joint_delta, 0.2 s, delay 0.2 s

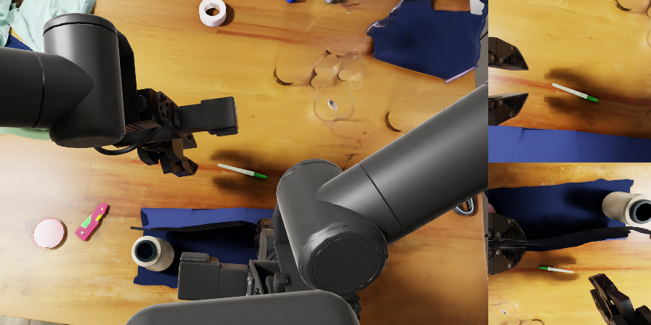R joints -111 -25 107 -147 -143 49 -71, 227 -42 149, 37 11 -92, 93 -8 36, 9. L joints 57 151 44 -121 90 40 -6, 362 83 69, 4 -22 -97, -99 -10 -2, 33. Camera 149 0 845, 25 -2 -97, 0 -100 2

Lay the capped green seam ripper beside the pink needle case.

R500500500500500500500491 L525606536554456493435499
